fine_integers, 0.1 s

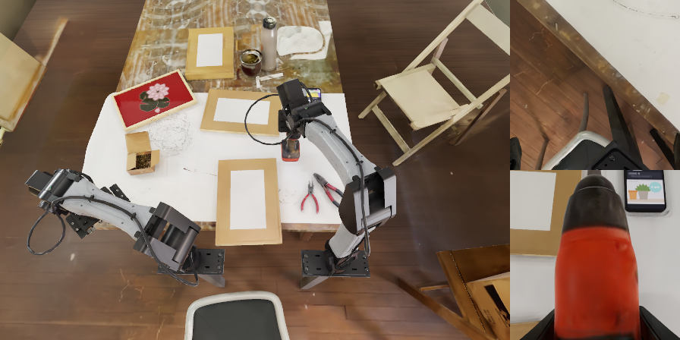R 407 -97 207, 58 -3 -81, -1 -100 3, 47. L 95 437 192, 14 13 -98, 70 -71 0, 98. Camera -148 2 933, 46 3 -89, 2 -100 -2
40698,-9689,20719,29613,8,9564,4696,9514,43735,19198,-28279,-11636,-2779,9764

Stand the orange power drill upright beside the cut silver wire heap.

40807,-9768,22493,29483,-243,10238,242,8772,43114,17955,-28622,-11786,-1854,9820
